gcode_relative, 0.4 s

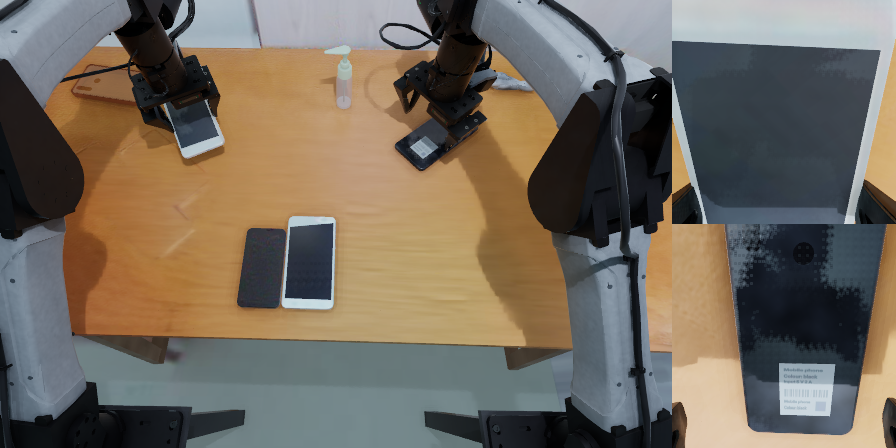R 482 -157 52, 6 3 -100, -76 -65 -6, 96. L 485 253 59, 8 -1 -100, 43 -90 4, 74. Camera 49 -1 554, 43 0 -90, 1 -100 0

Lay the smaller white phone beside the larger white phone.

T1 G91 G1 X0.0 Y0.0 Z0.0 A0.0 B0.0 C0.0 S95.7
T2 G91 G1 X-26.9 Y-36.9 Z7.2 A-0.5 B-0.2 C-3.0 S61.1
